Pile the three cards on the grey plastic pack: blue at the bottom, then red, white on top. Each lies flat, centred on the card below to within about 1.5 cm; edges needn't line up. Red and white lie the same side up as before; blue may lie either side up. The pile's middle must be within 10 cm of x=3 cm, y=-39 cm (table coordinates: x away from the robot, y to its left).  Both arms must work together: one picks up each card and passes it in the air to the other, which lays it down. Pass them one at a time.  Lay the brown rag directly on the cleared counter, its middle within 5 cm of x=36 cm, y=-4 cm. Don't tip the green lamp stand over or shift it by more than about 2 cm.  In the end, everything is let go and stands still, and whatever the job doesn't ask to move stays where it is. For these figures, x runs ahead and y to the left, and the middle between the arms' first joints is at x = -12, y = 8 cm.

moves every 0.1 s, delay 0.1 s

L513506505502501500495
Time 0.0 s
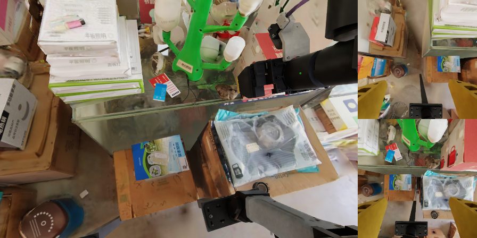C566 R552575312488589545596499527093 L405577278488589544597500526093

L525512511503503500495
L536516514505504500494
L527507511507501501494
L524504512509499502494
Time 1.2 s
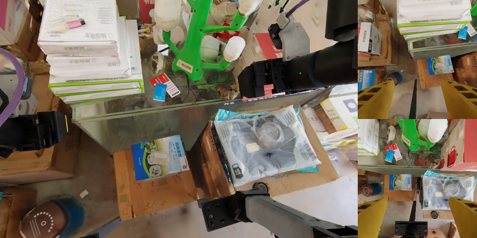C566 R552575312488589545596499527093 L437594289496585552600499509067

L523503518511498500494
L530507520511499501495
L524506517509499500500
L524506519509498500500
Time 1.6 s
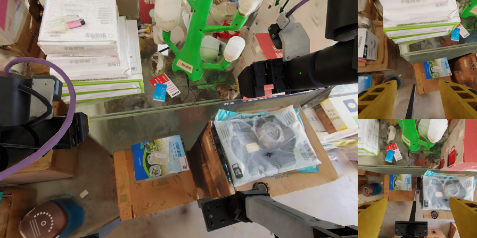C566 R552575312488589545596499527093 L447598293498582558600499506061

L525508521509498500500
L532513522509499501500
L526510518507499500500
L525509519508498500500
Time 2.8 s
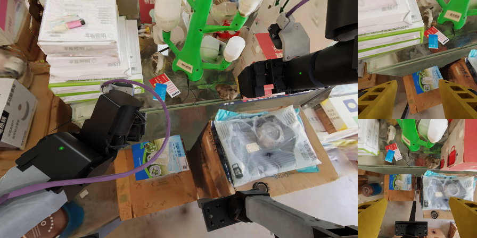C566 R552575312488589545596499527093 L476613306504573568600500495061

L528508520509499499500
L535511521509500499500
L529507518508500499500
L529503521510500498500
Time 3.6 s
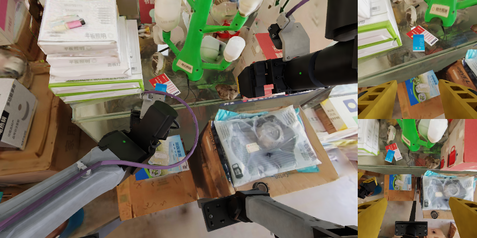C566 R552575312488589545596499527093 L493628315507569572599501490061

L512507541509499497500
L508509543508499498500
L505511546507499498500
L506509543506500498500
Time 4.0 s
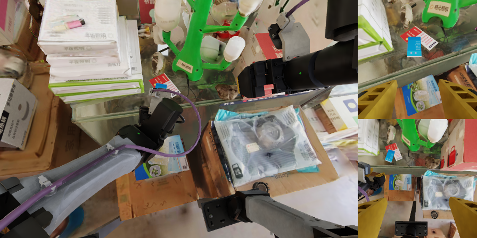C566 R552575312488589545596499527093 L495636324505567574600502491061

L505506541505501497500
L504503537505502497500
L504500535505502497500
L504498526504502498500
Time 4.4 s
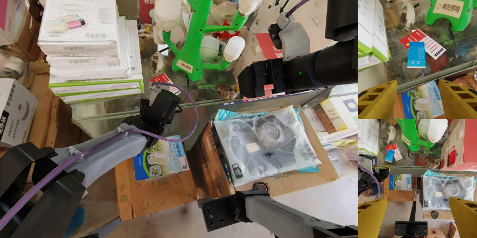C566 R552575312488589545596499527093 L494641334505565576600502492061

L505498523503502498500
L505498521503502498500
L504499522503502498500
L502500520503502498500
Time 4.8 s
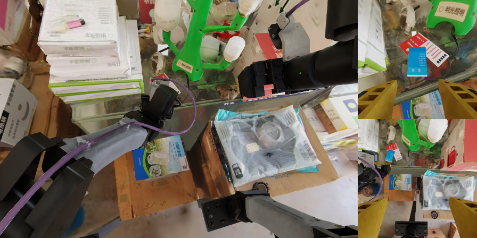C566 R552575312488589545596499527093 L495642338505565576600501492061

L503500518502502498500
L504498518503502498500
L505497519503502498500
L504498518503502498500
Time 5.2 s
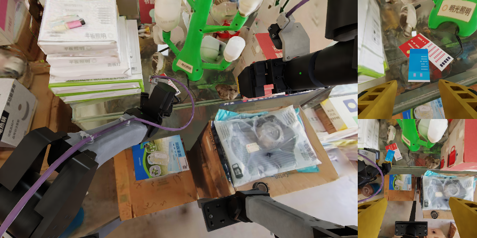C566 R552575312488589545596499527093 L494644341506565576600501492061

L503498516502501499500
L503497513502501499500
L504496511502501499500
L503496508
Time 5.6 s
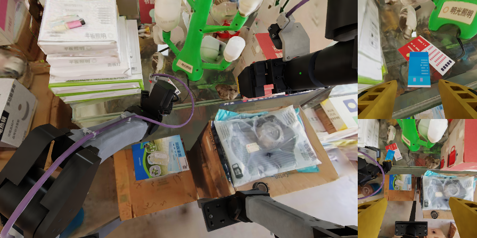C566 R552575312488589545596499527093 L494644343506564576600501492061

L503497508
L503497508
L502498507
L501499504
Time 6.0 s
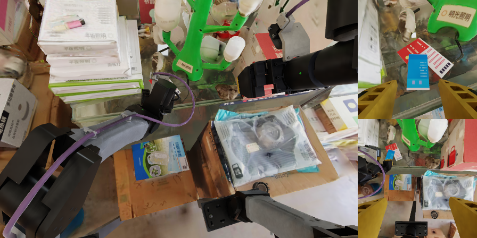C566 R552575312488589545596499527093 L495643344507564577600500491061

hold
hold
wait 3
L500505503
L500511505501501499500
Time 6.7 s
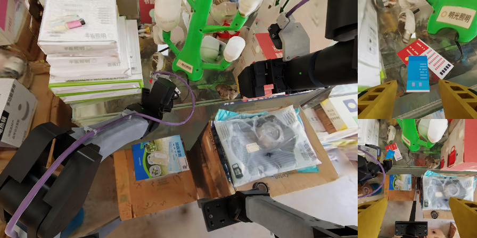C566 R552575312488589545596499527093 L495643345507564577600500491061

L499516505
L499516505
L499510503
L499508501
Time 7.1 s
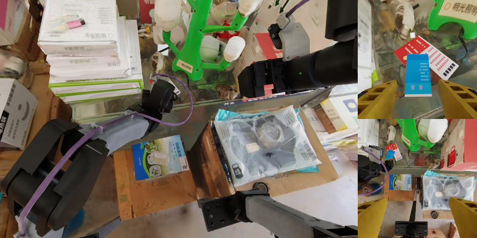C566 R552575312488589545596499527093 L495649346508564577599500490061

L499507501
L499508500
L498512499
L498513498
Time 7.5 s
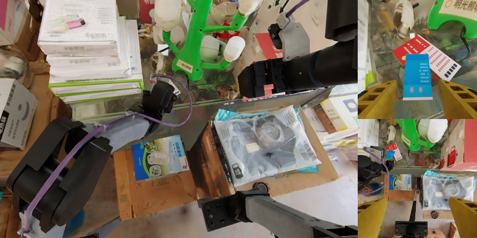C566 R552575312488589545596499527093 L495650347508563577599499490061

L498513498
L497511497
L497508497
L497508496
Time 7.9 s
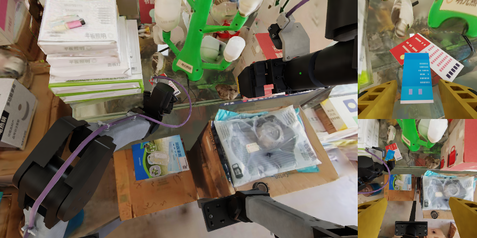C566 R552575312488589545596499527093 L496651348509562578599499490061

L496508496
L496508495
L496508495
L496508495
L497507495
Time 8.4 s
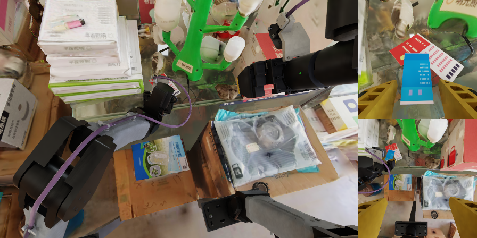C566 R552575312488589545596499527093 L496651348509561578599499490061

L497507495
L497507495497500502500
L497507495497500502500
L497507495497500502500
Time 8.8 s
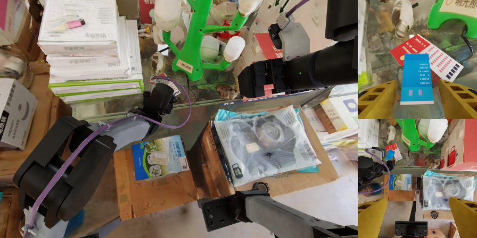C566 R552575312488589545596499527093 L496651348509561579599499489061

L497507495497500502500
L497507495497500501500
L497507495497500501495
L497507495497500501495
L497507495497500501494
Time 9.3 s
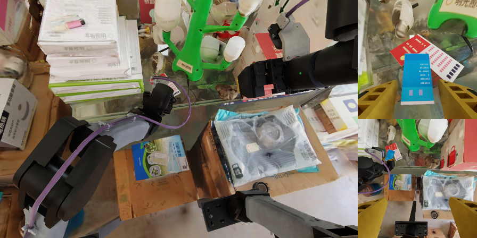C566 R552575312488589545596499527093 L495651348509560579599499489056

L498507495497500502494
L498506495497500502494
L499505496497500501494
L499505496497500501494
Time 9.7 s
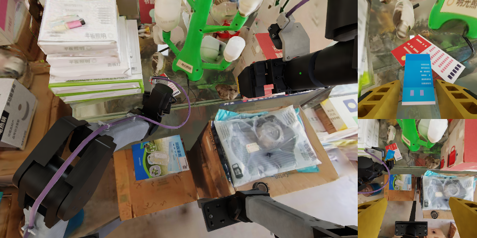C566 R552575312488589545596499527093 L495651348509560579599499490048

L499505496497500501494
L499505496497500501494
L499505496497500501494
L499505496497500501495
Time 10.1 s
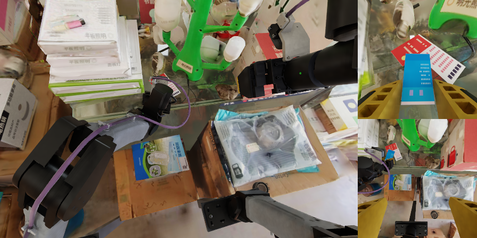C566 R552575312488589545596499527093 L495651348509560579599499490044

L499505496497500501495
L499505496497500501507
L499505496
L499500496
